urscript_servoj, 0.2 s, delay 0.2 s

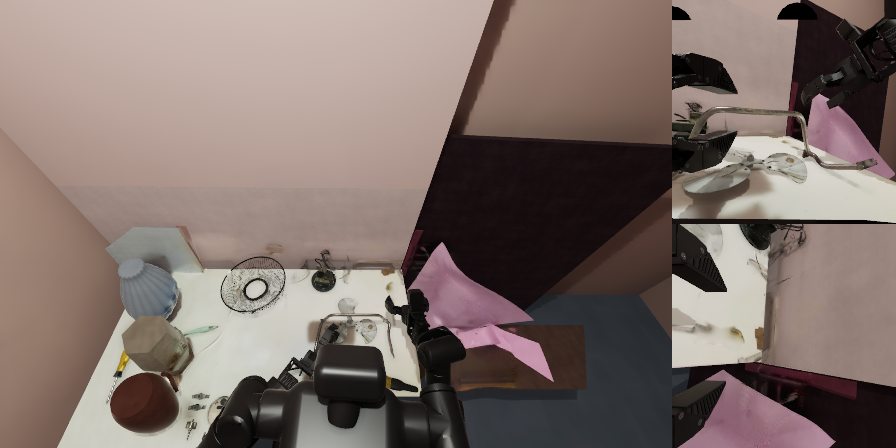R joints 3 -14 -9 -146 -33 81 -11, 483 -234 142, 81 12 -57, 15 -99 1, 108. L joints 36 31 -23 -132 -78 6 4, 330 30 115, 86 -51 -3, -8 -8 -99, 51. Camera -97 23 1256, 65 2 -76, 6 -100 2
servoj([0.0545, -0.2377, -0.1601, -2.5454, -0.5680, 1.4175, -0.1991]) # right
rq_move(0) # right
servoj([0.6212, 0.5482, -0.4038, -2.3102, -1.3536, 0.0960, 0.0685]) # left
rq_move(135) # left

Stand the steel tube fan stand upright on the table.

servoj([0.5691, 0.5212, -0.4256, -2.2836, -1.3637, 0.0928, 0.0420]) # left
rq_move(137) # left
